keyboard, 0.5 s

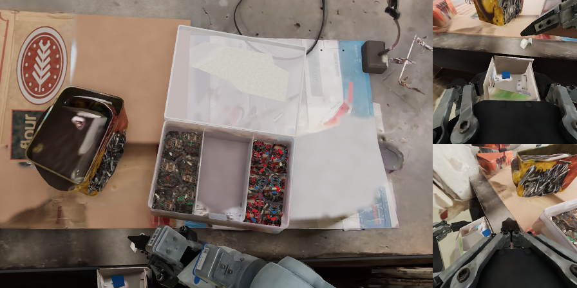R -76 825 117, -72 60 34, 42 -1 91, 0. L -93 871 49, -21 54 81, 97 4 23, 83. Camera 849, 7 94 33, 100 -8 0

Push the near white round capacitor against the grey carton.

R> d12 f1 w9 e6 L> d8 w1 x7
